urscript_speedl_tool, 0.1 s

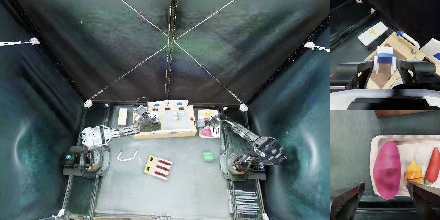R 352 1167 401, 1 100 0, 4 0 100, 65. L -115 1064 430, -47 75 46, 69 -1 72, 41. Camera 1249, 2 90 43, 100 -3 0

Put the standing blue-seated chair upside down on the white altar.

speedl(in_tool([0.000, 0.000, 0.000, 0.00, 0.00, 0.00]), a=5) # right
rq_move(1) # right
speedl(in_tool([0.051, -0.034, 0.043, 0.02, -0.62, -0.38]), a=5) # left
rq_move(255) # left
